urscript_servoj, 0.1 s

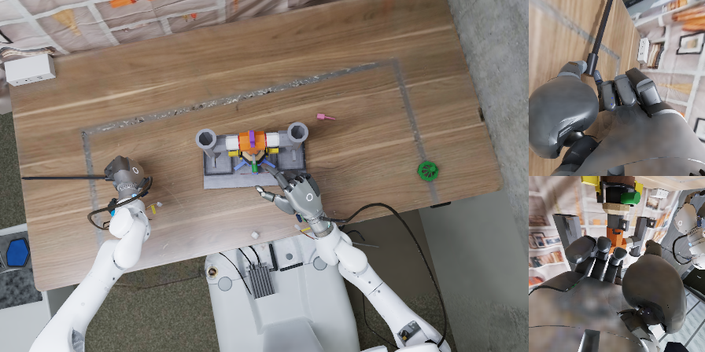R joints -71 -24 -24 -104 -61 10 -43, 478 -19 211, 71 65 -26, -58 35 -73, 61, tips -58 -124 241, -56 -200 240, -11 -127 172, 11 -127 167, 23 -134 139. L joints -5 71 93 -105 69 16 -34, 587 407 70, 19 79 -59, 97 -23 2, 15, tips -68 152 218, -69 178 220, -32 148 127, -13 151 125, 2 166 111. Camera 290 20 1384, 16 -3 -99, -21 -98 0
servoj([-1.2373, -0.4207, -0.4156, -1.8203, -1.0633, 0.1704, -0.7488]) # right
rq_move(94) # right
set_thumb([-0.058, -0.124, 0.241]) # right
set_index([-0.056, -0.200, 0.240]) # right
set_middle([-0.011, -0.127, 0.172]) # right
set_ring([0.011, -0.127, 0.167]) # right
set_little([0.023, -0.134, 0.139]) # right
servoj([-0.0908, 1.2358, 1.6304, -1.8389, 1.2067, 0.2725, -0.5897]) # left
rq_move(214) # left
set_thumb([-0.068, 0.152, 0.218]) # left
set_index([-0.069, 0.178, 0.220]) # left
set_middle([-0.032, 0.148, 0.127]) # left
set_ring([-0.013, 0.151, 0.125]) # left
set_little([0.002, 0.166, 0.111]) # left

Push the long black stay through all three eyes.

servoj([-0.1420, 1.2270, 1.5612, -1.8428, 1.0892, 0.3128, -0.6180]) # left
rq_move(255) # left
